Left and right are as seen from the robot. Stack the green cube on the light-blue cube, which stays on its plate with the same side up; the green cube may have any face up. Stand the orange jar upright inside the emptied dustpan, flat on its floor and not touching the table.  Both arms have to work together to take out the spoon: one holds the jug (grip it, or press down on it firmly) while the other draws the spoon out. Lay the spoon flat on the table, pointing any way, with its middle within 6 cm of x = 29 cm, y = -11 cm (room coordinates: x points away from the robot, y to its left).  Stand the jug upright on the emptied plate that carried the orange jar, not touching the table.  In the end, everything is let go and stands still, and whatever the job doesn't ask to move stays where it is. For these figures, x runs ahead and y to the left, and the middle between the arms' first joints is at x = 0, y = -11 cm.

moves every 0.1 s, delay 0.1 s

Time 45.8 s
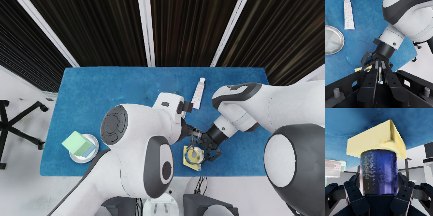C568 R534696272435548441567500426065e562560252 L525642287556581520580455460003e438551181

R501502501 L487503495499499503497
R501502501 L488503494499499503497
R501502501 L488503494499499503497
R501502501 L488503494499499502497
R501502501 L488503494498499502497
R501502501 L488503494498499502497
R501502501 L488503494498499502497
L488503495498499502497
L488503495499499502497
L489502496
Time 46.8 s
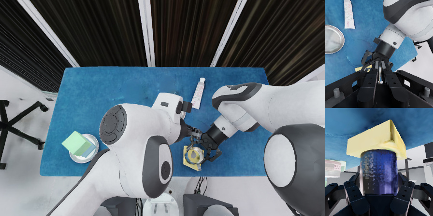C568 R534696272435548441567500426065e562560252 L525643287556581520580455460003e438551180

L490502496
L491502496
L492502496
L492502496
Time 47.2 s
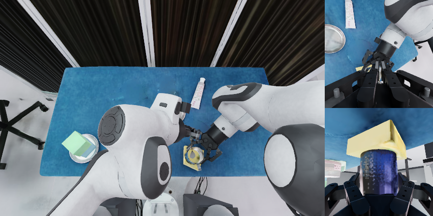C568 R534696272435548441567500426065e562560252 L524643287555581520580455460003e438551179

L493501497
L493501497
L493502497
L493502497
L493502497
L493502497
L493502497
L493501497
L495500497
L497499498
L499499498
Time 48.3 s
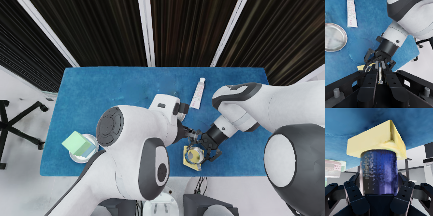C568 R534696272435548441567500426065e562560252 L522643286554582520581456461003e437552178

L499500499
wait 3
R500492502500498500490
R500483503500496500490
R495477516500492500490
R490472528499488500490
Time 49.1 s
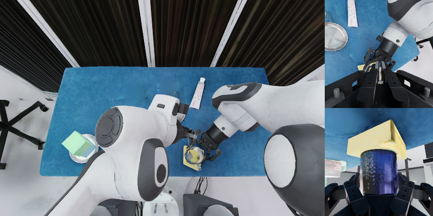C568 R534696272435549441567500426065e562560252 L522643286554582520581456461003e437552178

R489472530499487500490
R486476534497487499490 L495511501495501501497
R485481534494487499490 L489522503491502501497
R489486524492490499490 L488522505492502501497
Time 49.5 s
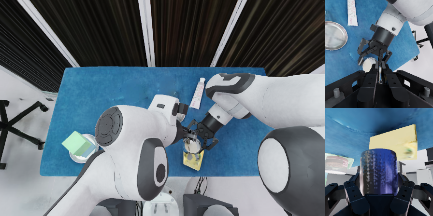C568 R530691283441553438574505433065e559561252 L521644285554582518581455462003e437552179

R491489523492491499490 L485531509489503501497
R492490522491491500490 L483537511488504500497
R492488524492491499490 L481543513486506500497
R495487517492493499490 L486534513489505500497
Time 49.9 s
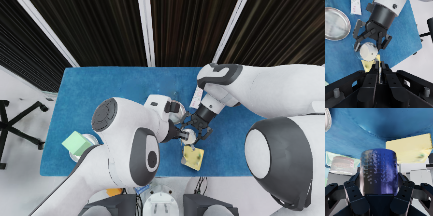C568 R526691292446553434579505439065e557565258 L516652285553584508581452466003e438550184

R494487519492492499490 L487536515489505500497
R494486519492492499490 L489536516488506499497
R493485523492491498490 L487539517486507499497
R495486518492492498490 L491531517489506498497
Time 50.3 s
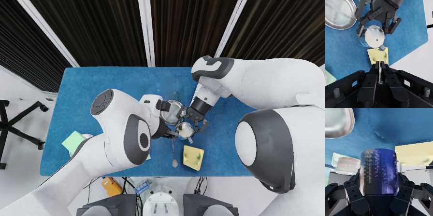C568 R523692299450552431582505444065e556569263 L509662286552585496581449470003e440548195

R494486519493492498490 L490534518488506498497
R494486520493492498490 L490536518487506497497
R493485524493491498490 L487541518485506498497
R496485518493493497490 L491533517489505497497
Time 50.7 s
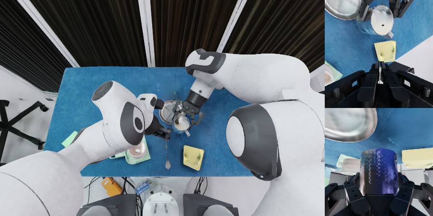C568 R520692306454552428586505449065e555574268 L504672287551584483580446474003e441547209

R496486520492492497490 L492536518488505497497
R496486521492492497490 L492539518488505497497
R495485525493491497490 L490543518486506497497
R497486519493493497490 L494534517489505496497
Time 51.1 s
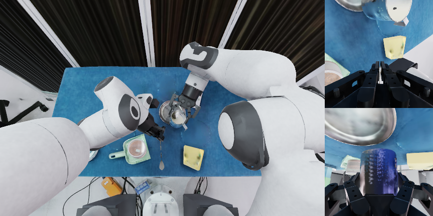C568 R516692313458552425588505454065e553580272 L499681289549582470580444479003e442549224

R496490523493492497490 L495538517489505496497
R496493524493491497490 L497539516490504496497
R498493521493491497490 L499534514492504496497
R499496519493492496490 L501534514493504496497
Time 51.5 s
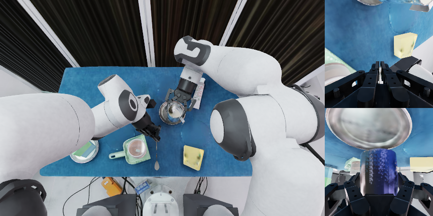C568 R513693321463552423591505459065e551587277 L495691290548578460580442483003e442554238

R501496515493493496490 L503531513494503496497
R502495513494494496490 L504528513495503495497
R504493510494495496490 L504524512496503495497
R505490507494496496490 L504519511497502495497
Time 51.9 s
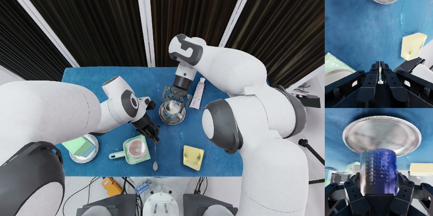C568 R511696326467551421593505464065e550596281 L494699291547575454580441486003e442559248

R506490504494496496490 L504516511498502496497
R507490501494497496490 L505514511498502496497
R508490499494497496490 L505513510499502496497
R508490498494497496490 L505513510499502496497
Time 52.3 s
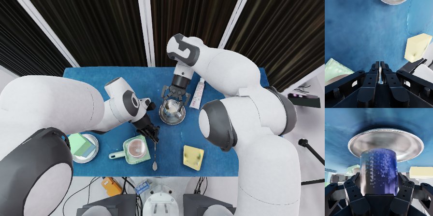C568 R510699328469551420594505466065e549600283 L493703291547574452580441487003e442562252

R508490498494497496490 L505514510499502496497
R508489498494497496490 L505512510499502496497
R508487497495498497490 L505510510499501495497
R508484497495498497490 L505507509500501495497
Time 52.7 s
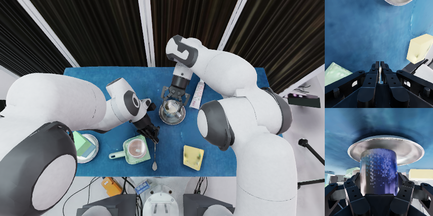C568 R510701328470551419594504467065e549603284 L493706291546573450580441487003e442564255

R508483496495498497490 L505505509500501496497
R508482497495498497490 L505504509501501496497
R508482496495498497490 L505503509501501496497
R508482496495498497490 L505503509501501496497
R508482496495498497490 L505503509501501496497
R509482496495498497490 L505503509501501496497
R509482496495498497490 L505503508501501496497
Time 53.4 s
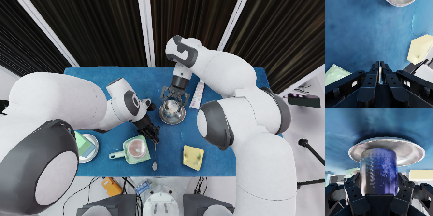C568 R510701328470551419595504468065e548603284 L493707291546573450579441487003e442565256

R509483496495498497490 L505503507500501496497
R509483496495498497490 L504503505500500496497
R509483496495498497490 L503503504500500497497
R509482496495498497490 L503502503
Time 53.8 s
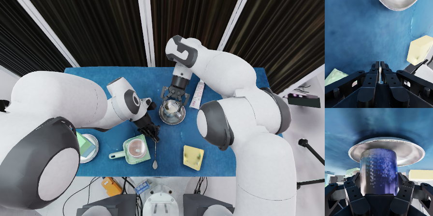C568 R510701328470551419595504468065e548603284 L494707293547572449578439486003e442565257

R508482496495498497490 L503501503
R507483496495499497490 L503501503
R506485496495500497490 L503501503
R506486495495500497490 L503501503
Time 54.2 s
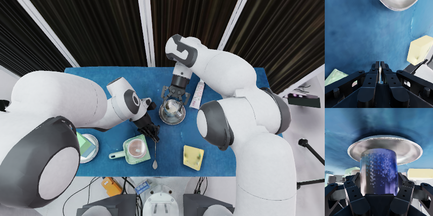C568 R511700329472551419595503469065e548603284 L494707293547572449578439487003e442566257

R506487495495500498490 L503501503
R506487495495500498490 L503501503
R506486495495500498490 L503502502
R506486495495500498490 L503502501
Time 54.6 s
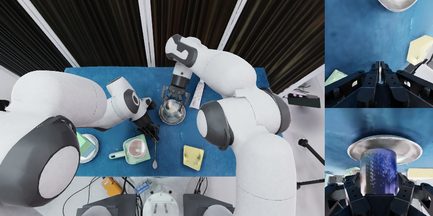C568 R511700329472551419595503469065e548603284 L494707293548572449578438486003e442566258

R506486495495500498490 L503501501
R506486495495500498490 L504501501
R506486495495500498490 L504501501
R505488497496500498490 L503501501
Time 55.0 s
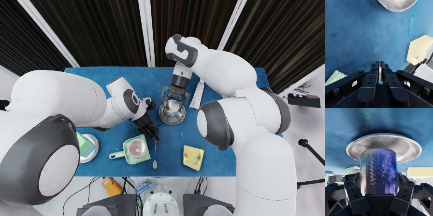C568 R511700328472550418595502469065e549603284 L494707293548571449577438486003e441566258

R504492499 L503501501
R502495500 L503501501
R500498499 L503501501
L502501500
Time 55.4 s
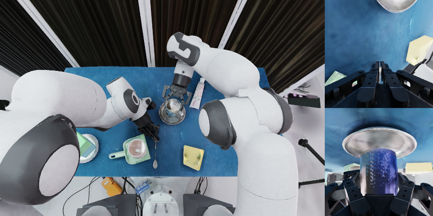C568 R512697328472548417595500468065e550603284 L494707293549571449577438486003e441566258

hold
hold
hold
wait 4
R501506499 L499501500500500501516
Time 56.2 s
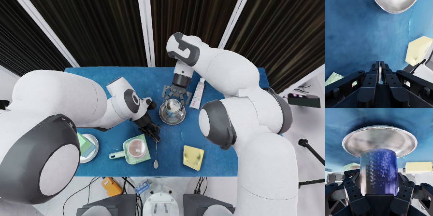C568 R512697327473548417595499469065e550604284 L495707293549571449577437486003e441566258

R502513499 L499501500500500501516
R502517499 L499501500500500500513
R501520500
R500516502 L500499498
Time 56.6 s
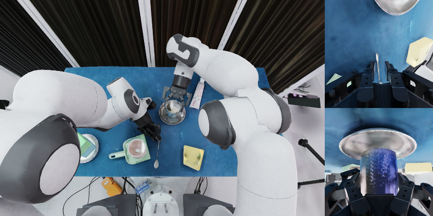C568 R512698327473547416595499469065e550604285 L495708294549572450577438486019e441567258

R500511504 L500498498
R499507505503500501490 L500489498
R499505506503500501490 L500480498
R499504506503500501521 L500473498
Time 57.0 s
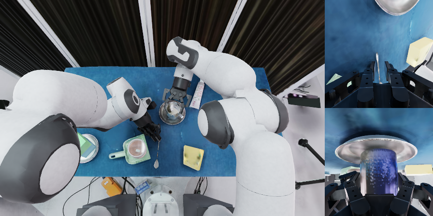C568 R513701326473546415595498469065e550606285 L495708294549572450577438486019e441566258

R499505505503500501521 L500467497
R499505504503500501521 L499464496
R500505504503500501515 L498463495
R502501511503500501506 L497464493498499502500
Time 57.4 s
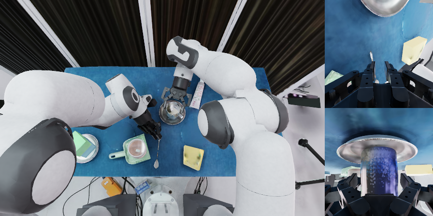C568 R513701326473546416595498469079e550606285 L495703295549572451576437485019e441564256

R505497519 L496465491497499502500
R509491529 L496465490497499502500
R511486535 L495465489497499503500
R511483536 L495467489497499503500
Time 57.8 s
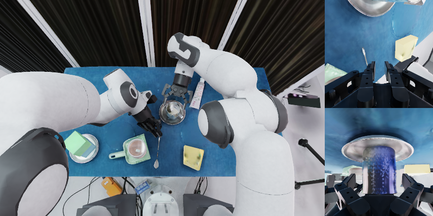C568 R513699329473548416595499469085e550608285 L496696296550571451575436484019e441561251

R509484533 L495470489497500503500
R506487528 L494474489497500503500
R503490522 L494478489497500503500
R501492517 L493481488497500503500
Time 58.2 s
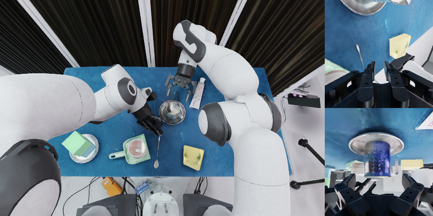C568 R517691338473547416595499469085e552617288 L496689296551571451575436485019e440558247

R499494513 L493483488497500503500
R498496511 L493485488497500503500
R498497509 L493486489497500503500
R498497508 L494486489497500503500
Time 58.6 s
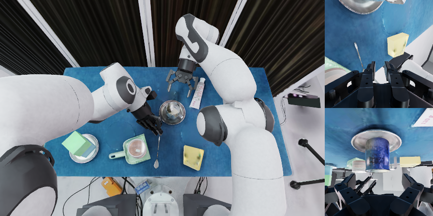C568 R518687341473547416595499469085e553625288 L496686296551571451575436485019e440557245

R498498508 L494486489497500503500
R498497507 L494486489497500503500
R497498506 L494487489497500503500
R497500505 L494488489497500503500
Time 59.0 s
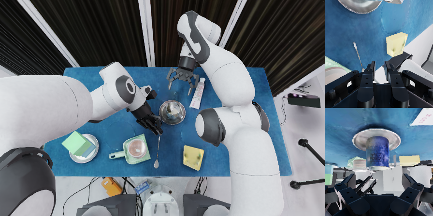C568 R519685343473548416595499469085e553630288 L496685296551571451575436485019e440557244

R496502503 L493489489497500504500
R496504502 L493490489497500504500
R496504502 L493492491498500503500
R496504502 L494494492498500503500
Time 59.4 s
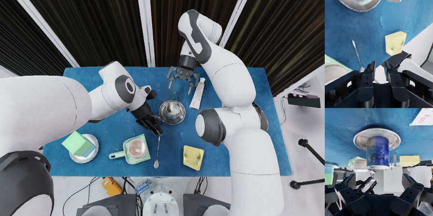C568 R519685343473549417595500468085e553631288 L496684295551571451576436486019e440556243

R497503502 L494495493498501503500
R497502502 L494495493498501503500
R497502502 L495495493498501503500
R497502502 L495495494498501503500
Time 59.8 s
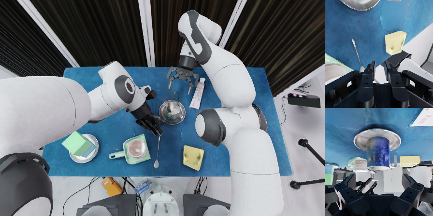C568 R519685343473549417595500468085e553632288 L496684295551571451576436486019e440556243

R497502501 L495495494498501503500
R498502501 L495495494498501503500
R498502501 L495495494498501503500
R499501502 L495495494498501502500
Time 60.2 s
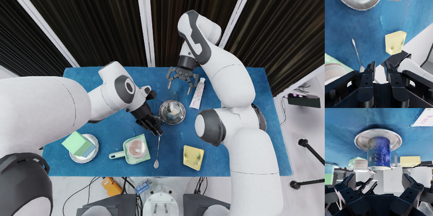C568 R518685343473549417595500469085e552632288 L496684295550571451576436486019e440556243

R500501502 L495496495
R500501502 L496497497
R500500502 L496499498
R499501502 L497499498
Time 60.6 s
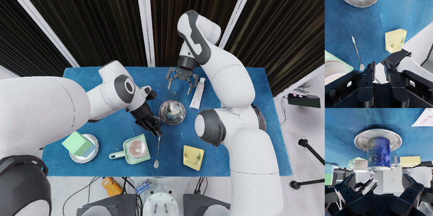C568 R518685343473549417595500469085e552633288 L495683294549571450576437486019e440556242

R500501502 L497499498
R500501502 L497499498
R499501502 L497499498
R499501502 L497499498
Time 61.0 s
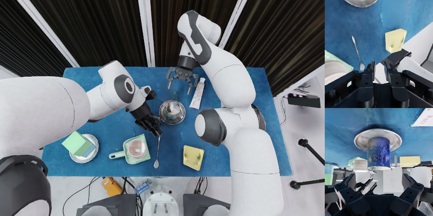C568 R518685343473549417595500469085e552633288 L495683294549571449576437486019e440556242

R499501502 L497499498
R499501502 L498500498
R499501502
R500501502
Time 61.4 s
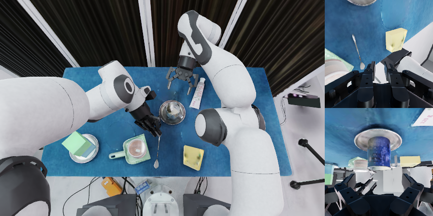C568 R518685343473549417595500469085e552633288 L495682293549571449577437486019e440555242

R500501502
R500501503
R499501502
R499501502
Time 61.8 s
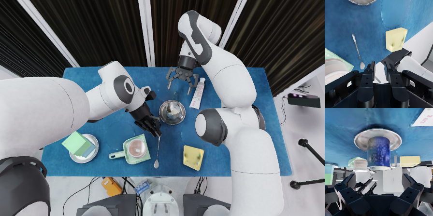C568 R518685343473549417595500469085e552633288 L495682293549571449577437487019e440555242

R499501502
R499501502
R499501502
R500501502
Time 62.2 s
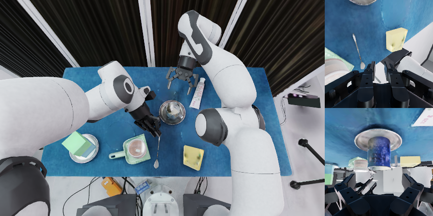C568 R518685343473549417595500469085e552633288 L495682293549571449577437487019e440555242

hold
hold
hold
hold
